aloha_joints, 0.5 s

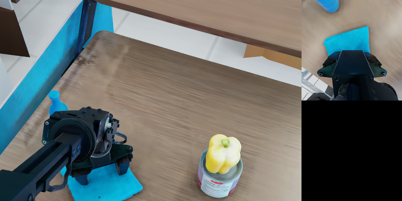R joints 16 -2 40 4 46 -32, 241 78 26, 8 8 -99, 71 -71 0, 49. Camera 7 -127 572, 57 29 -77, 45 -89 0
[0.283, -0.027, 0.695, 0.074, 0.804, -0.555, 0.98]

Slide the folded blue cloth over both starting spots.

[0.154, 0.241, 0.344, 0.088, 0.902, -0.691, 1.00]
